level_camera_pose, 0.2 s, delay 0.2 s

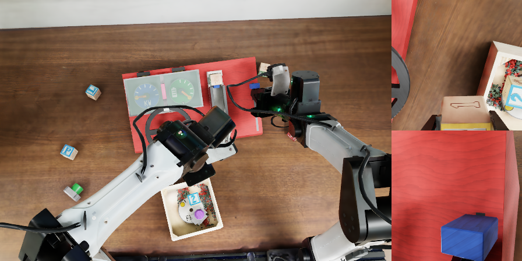R 171 803 417, -50 60 62, 86 36 35, 0. L 2 747 199, 5 98 17, 47 13 -87, 29. Camera 895, 1 93 36, 100 -1 0
R543701354450560562586536535000 L500687300505598517547513413029

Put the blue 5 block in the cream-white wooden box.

R543701354449561561586537535000 L497690284510599505515503401000
